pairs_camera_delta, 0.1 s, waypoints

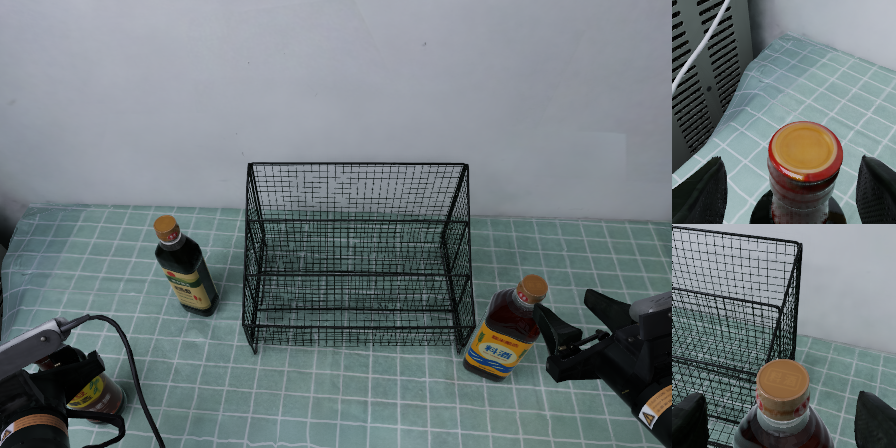R 267 97 554, -25 -47 85, 96 -22 17, 62. L -361 162 573, -51 -33 80, 82 -45 35, 53. Camera 794, 0 -61 -79

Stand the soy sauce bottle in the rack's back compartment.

R: position x=+0 y=+0 z=+0 rotation rx=-0.7 ry=+0.2 rz=+0.2 grip=+1 | L: position x=-3 y=-7 z=+9 rotation rx=+0.4 ry=+0.6 rz=+1.5 grip=-1
